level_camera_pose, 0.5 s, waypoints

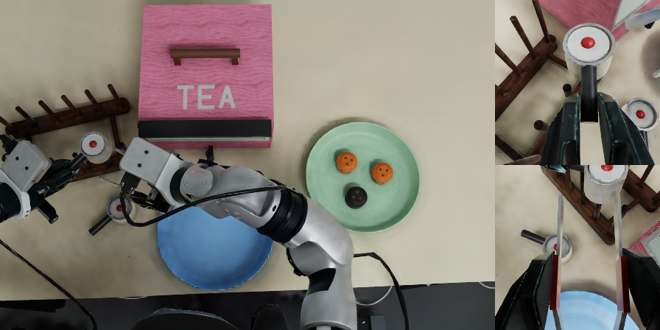R -156 795 203, -67 68 30, 42 1 91, 50. L -271 812 224, 54 64 55, 72 -2 -69, 12. Camera 930, 0 96 27, 100 0 0
R461699301433568530542501591050 L432703306554564555572498431012

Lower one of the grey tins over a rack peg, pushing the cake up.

R461699301433568530542501591047 L432706306554564555572499431000
